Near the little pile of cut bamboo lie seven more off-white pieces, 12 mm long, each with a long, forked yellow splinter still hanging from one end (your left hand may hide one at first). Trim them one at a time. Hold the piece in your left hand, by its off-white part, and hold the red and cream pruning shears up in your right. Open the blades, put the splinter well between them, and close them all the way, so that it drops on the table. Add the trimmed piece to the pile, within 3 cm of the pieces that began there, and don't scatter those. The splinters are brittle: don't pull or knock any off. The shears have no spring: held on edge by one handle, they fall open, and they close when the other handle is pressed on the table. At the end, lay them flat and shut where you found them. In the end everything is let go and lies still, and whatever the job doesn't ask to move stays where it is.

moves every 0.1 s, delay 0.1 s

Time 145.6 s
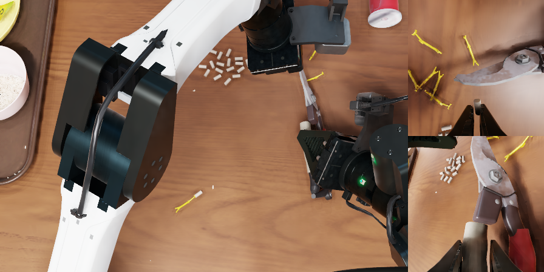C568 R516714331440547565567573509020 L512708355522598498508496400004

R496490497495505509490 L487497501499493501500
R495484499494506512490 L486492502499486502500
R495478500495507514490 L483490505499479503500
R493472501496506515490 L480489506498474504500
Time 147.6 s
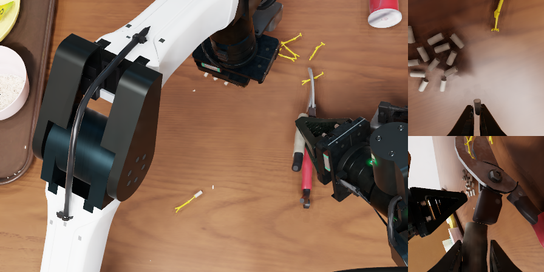C568 R512705331439540568512590457020 L497714356506600498595494471004

R494482498512494497490 L493521504500479507500
R494482499512494497490 L494523502499487506500
R494482498510495498490 L494520502500494505500
R493482498508496500490 L494518501500497504500
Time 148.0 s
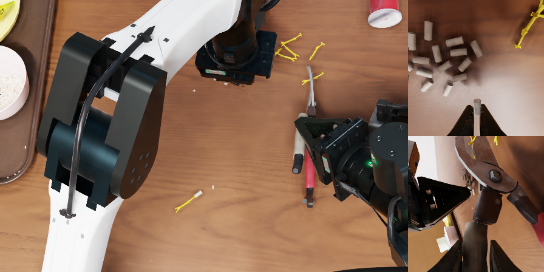C568 R512705331439540568518591462020 L496717357504600499599496487004

R493482498507497502490 L495515501500498504500
R494482499507497502490 L495513501500499504500
R494482499506497502490 L495512502500499504500
R494482499506498503490 L495512502500500504500
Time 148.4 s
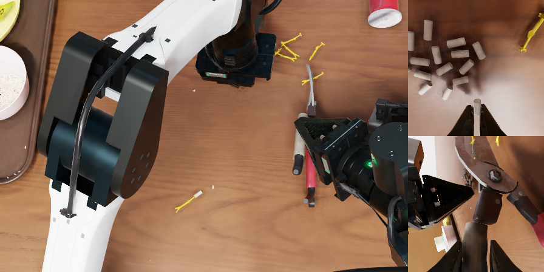C568 R512704331439540568519591464020 L496718357504600499599496488004

R494485499505498503490 L495512502500500504514
R497492499503499502490 L495512502500500504507
R499497499 L496510501499500504500
L497506501
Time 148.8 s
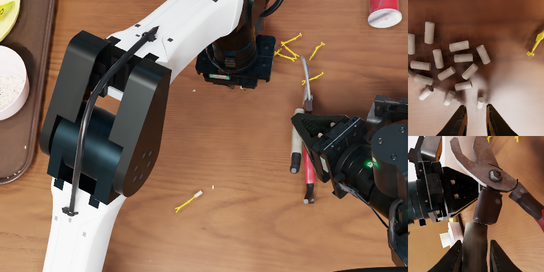C568 R511701331438536569518593468020 L495721357501600498599498488011

L499501502
L500499502
L500499502
L501492504502500499500
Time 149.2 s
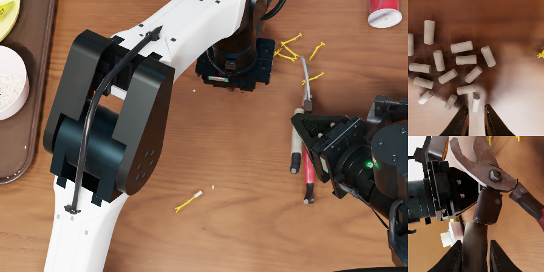C568 R511701331437535569518593468020 L495721357500600498599499488011

L502485506504500498500
L502473506504504498500
L502462506504509498500
L499456495506514498500
L498452486508517496500
L496455478507516497500
